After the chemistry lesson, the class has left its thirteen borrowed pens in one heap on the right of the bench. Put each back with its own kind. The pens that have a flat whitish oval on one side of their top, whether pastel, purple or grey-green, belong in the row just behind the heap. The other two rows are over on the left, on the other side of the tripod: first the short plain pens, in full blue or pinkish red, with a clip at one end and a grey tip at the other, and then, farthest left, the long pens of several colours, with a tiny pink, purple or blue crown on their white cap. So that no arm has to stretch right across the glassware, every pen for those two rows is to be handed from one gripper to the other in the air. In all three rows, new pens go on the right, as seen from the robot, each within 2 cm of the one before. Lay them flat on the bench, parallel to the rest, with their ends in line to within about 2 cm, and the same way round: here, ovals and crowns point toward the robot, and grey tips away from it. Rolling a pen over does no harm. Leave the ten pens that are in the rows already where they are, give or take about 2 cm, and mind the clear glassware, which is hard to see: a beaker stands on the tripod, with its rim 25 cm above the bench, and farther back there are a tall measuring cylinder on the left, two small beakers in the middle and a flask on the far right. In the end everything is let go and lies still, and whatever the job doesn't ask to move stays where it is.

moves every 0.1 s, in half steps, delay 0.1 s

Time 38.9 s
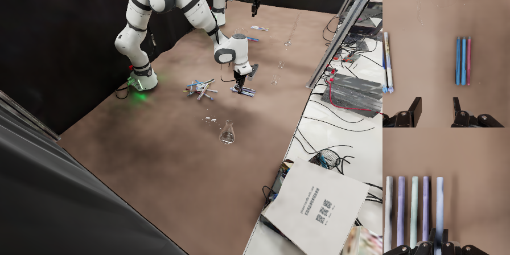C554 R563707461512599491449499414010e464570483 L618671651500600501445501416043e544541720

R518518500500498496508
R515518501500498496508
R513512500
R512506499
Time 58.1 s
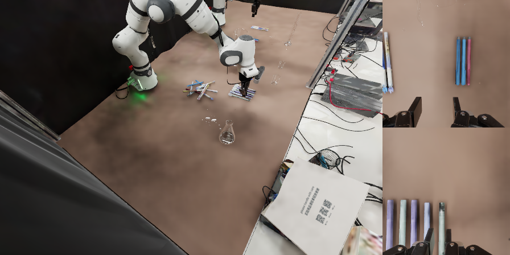C554 R569700452511599491450498413017e461571474 L618671651500600501445501416043e544541720

R349430579494456513510
R314462588492450516500
R298482588492446516500
R298490588493442514500
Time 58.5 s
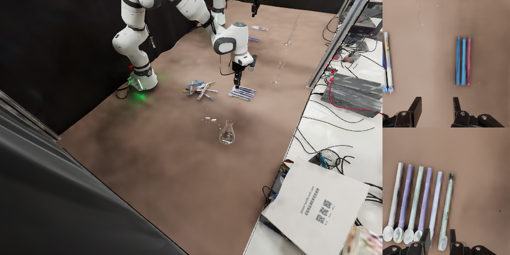C554 R551694464506599489469492405027e451559480 L618671651500600501445501416043e544541720

R302490585497442512500
R306490580499440511500
R308488577505442509500
R310486578507442508500
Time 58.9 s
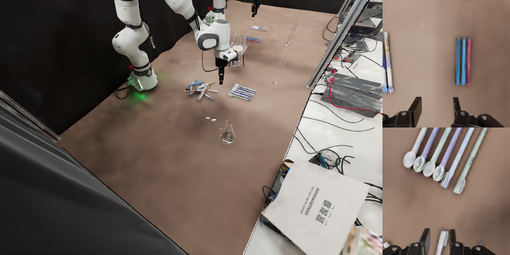C554 R527695477502600490498490400027e438550488 L618671651500600501445501416043e544541720

R311488576511444505500
R313488572512444503500
R338512556509452500500
R363534541505460498500
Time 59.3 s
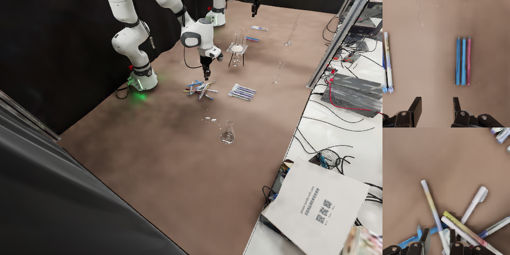C554 R503696490499600499525500403027e427544495 L618671651500600501445501416043e544541720

R407546522502474496500
R442550510501486498500
R469534501501492498500
R485524499501494498500
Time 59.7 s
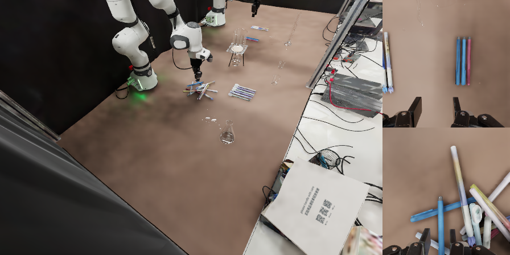C554 R492702494499600500535500406027e423543498 L618671651500600501445501416043e544541720

R491516496
R490510493
R491506491
R491506491
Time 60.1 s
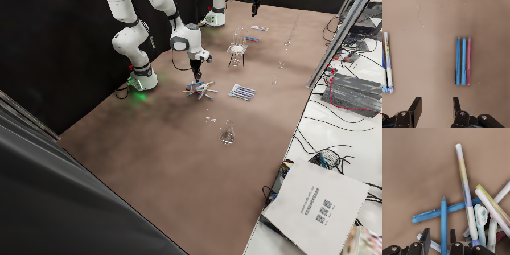C554 R492703494500600500535500406027e425543497 L618671651500600501445501416043e544541720

R489506490
R490506493
R493504497
hold
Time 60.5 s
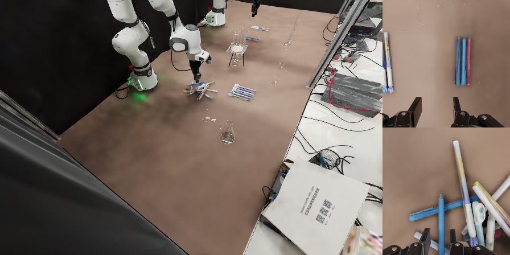C554 R491704493500600500535500406027e425543496 L618671651500600501445501416043e544541720

hold
hold
hold
R502506501
